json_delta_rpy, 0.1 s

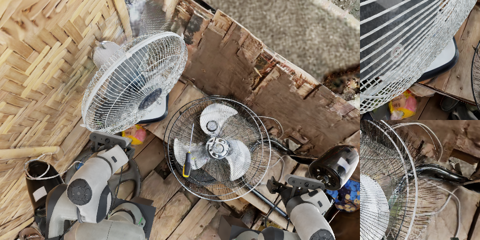R 337 -286 370, 40 1 -92, 1 -100 -1, 80. L 346 356 393, 45 -1 -89, -2 -100 0, 88. Camera 330 120 1469, 14 3 -99, 22 -98 0

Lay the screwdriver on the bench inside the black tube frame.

{"right": {"position": {"x": -1.0, "y": 7.7, "z": -2.2}, "rotation": {"roll": 0.0, "pitch": 0.5, "yaw": 0.1}}}
